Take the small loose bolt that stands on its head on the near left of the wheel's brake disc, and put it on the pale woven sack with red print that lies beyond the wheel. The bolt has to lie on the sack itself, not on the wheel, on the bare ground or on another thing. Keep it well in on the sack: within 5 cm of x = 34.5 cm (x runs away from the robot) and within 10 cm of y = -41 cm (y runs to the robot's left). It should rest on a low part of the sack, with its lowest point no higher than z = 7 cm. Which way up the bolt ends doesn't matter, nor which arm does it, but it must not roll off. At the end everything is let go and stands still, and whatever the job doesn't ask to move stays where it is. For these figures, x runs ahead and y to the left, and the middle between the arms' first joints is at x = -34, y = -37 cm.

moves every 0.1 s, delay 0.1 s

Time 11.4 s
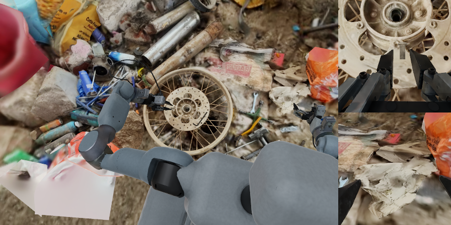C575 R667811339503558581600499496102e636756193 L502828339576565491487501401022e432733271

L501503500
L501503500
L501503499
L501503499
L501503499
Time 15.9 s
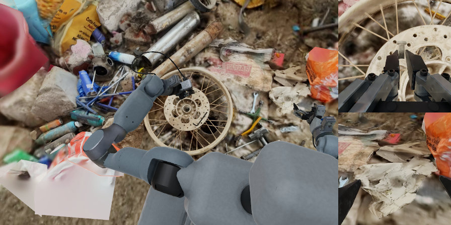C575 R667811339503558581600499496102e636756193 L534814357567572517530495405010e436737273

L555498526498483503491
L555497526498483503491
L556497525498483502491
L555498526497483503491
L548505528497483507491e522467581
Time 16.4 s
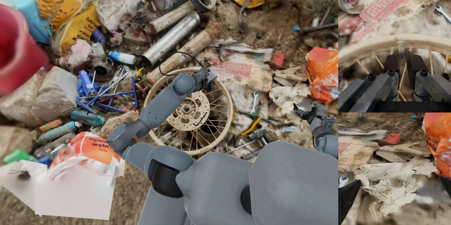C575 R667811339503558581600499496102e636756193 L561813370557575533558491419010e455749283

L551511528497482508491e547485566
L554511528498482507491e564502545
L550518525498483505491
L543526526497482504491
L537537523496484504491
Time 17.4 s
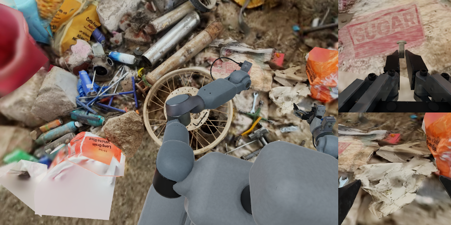C575 R667811339503558581600499496102e636756193 L603838390528584546589494455010e508745310

L505519510
L503513507e520489506
L500506505e510492506
L498501505
L499499503
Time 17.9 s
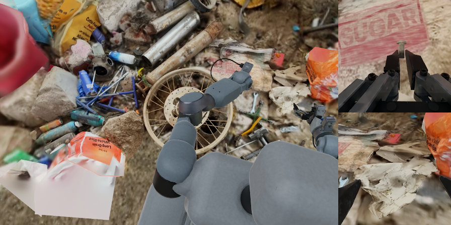C575 R667811339503558581600499496102e636756193 L606846392527585546590495456010e519742311

L501499502
L501498501
L501498501
hold
hold
hold
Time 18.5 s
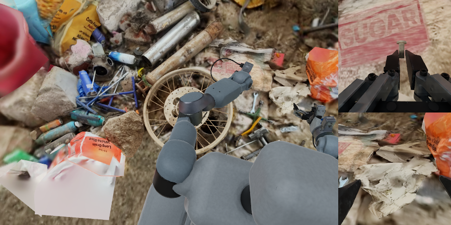C575 R667811339503558581600499496102e636756193 L606845393527585546590495456010e519742311

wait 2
L500503501
L500506501
L500506499
L500506499
L501507499
L501506498
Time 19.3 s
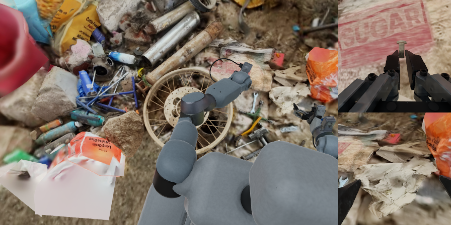C575 R667811339503558581600499496102e636756193 L606847393527584547590496456010e521742311

L501507498
L500500500
L500500500500500500492
hold
L501502499
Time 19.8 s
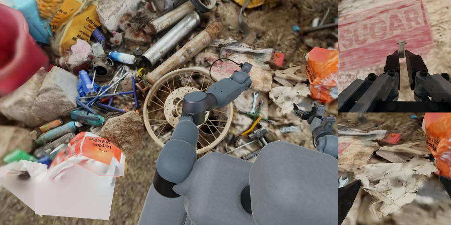C575 R667811339503558581600499496102e636756193 L606848394527584547590496456010e522741311

L501502498
L501501498
L501501498
L501501497499500500514
L501501498500500500514
L501501498500500500511
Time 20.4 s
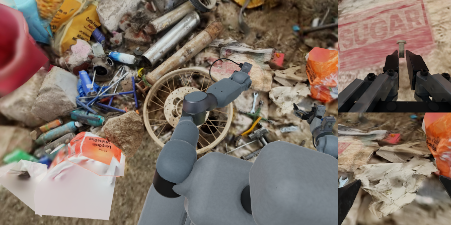C575 R667811339503558581600499496102e636756193 L606848394527584547590495456015e522741311

hold
hold
hold
hold
L499491499500500500540
L498481498500500500540
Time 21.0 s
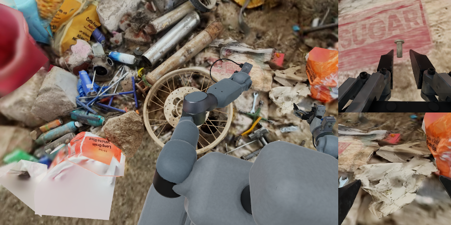C575 R667811339503558581600499496102e636756193 L606848394527584547590496456027e521741311

L499465496500500499533
L502454491500501498513
L504459489
L503469488
L503484491e487494507
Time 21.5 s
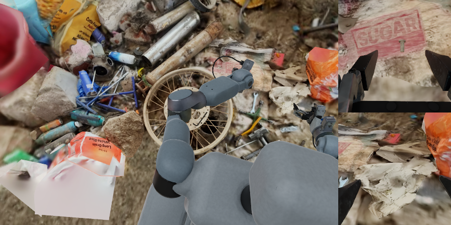C575 R667811339503558581600499496102e636756193 L603833391526584547590496457064e507741314

L503492497e495493507
L502495503
L502496503
L501497503
L501497503
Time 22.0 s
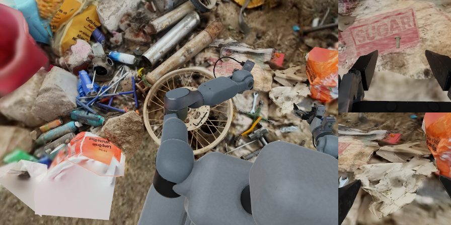C575 R667811339503558581600499496102e636756193 L603831388527584546590495456064e504740315

L501498502
hold
hold
hold
hold
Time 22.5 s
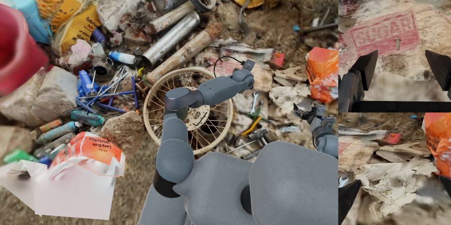C575 R667811339503558581600499496102e636756193 L603830389528584547590495456064e504740316

hold
hold
hold
hold
hold
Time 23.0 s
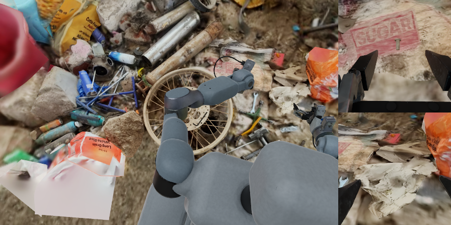C575 R667811339503558581600499496102e636756193 L603830389528584547590495456064e504740316

hold
hold
hold
hold
hold
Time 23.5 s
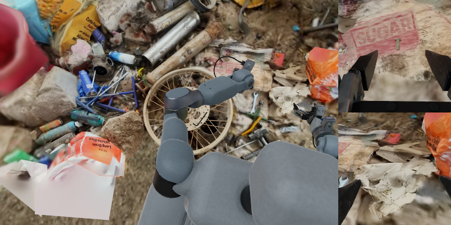C575 R667811339503558581600499496102e636756193 L603830389528584547590495456064e504740316

done
